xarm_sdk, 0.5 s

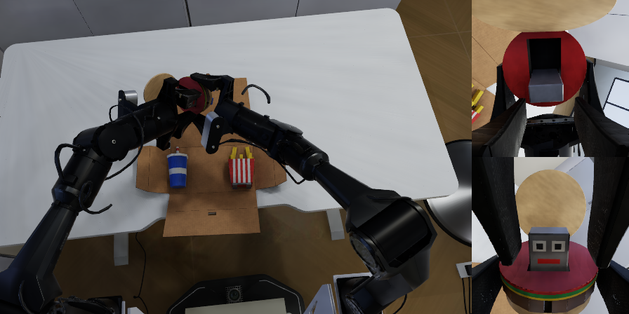R 419 45 209, 61 78 -15, 53 -26 81, 82. L 384 50 237, 59 -58 -56, 51 -27 82, 44. Camera 31 -22 854, 36 -2 -93, -7 -100 -1
right.set_servo_cartesian([419.2, 45.3, 208.6, 100.6, -35.0, 135.5])
right.set_gripper_position(695)
left.set_servo_cartesian([383.8, 49.9, 237.4, 124.6, 7.8, 51.0])
left.set_gripper_position(377)

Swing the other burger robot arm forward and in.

right.set_servo_cartesian([418.8, 45.5, 210.2, 100.5, -35.0, 135.7])
right.set_gripper_position(353)
left.set_servo_cartesian([368.3, 38.9, 244.0, 125.1, 8.2, 51.1])
left.set_gripper_position(350)
